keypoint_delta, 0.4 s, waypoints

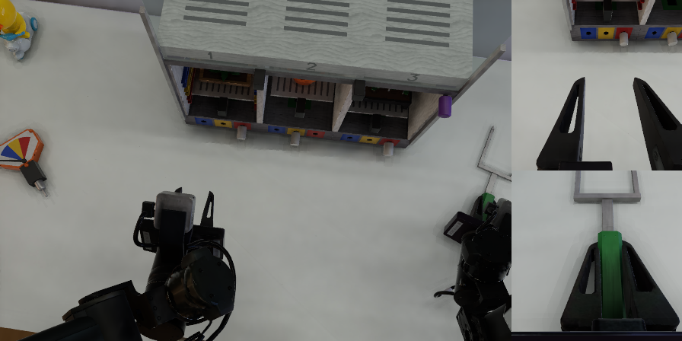R 391 841 162, 38 46 80, 91 0 -42, 18. L -87 695 143, 11 49 86, 99 0 -12, 41. Camera 855, 0 97 26, 100 0 0

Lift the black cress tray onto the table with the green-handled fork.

R495465497515494497483494512 L500500500504500499495500500
